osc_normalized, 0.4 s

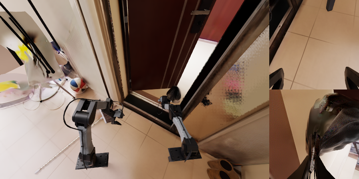R 608 -441 101, 58 -57 -57, 44 -37 82, 9. L 291 127 364, -23 -68 -69, -95 30 2, 85. Camera -91 27 1242, 63 -3 -78, -7 -100 -1

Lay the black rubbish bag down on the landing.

[0.040, -0.025, 0.029, 0.011, 0.021, -0.009, 1.00, 0.000, 0.000, 0.000, 0.000, 0.000, 0.000, -0.75]
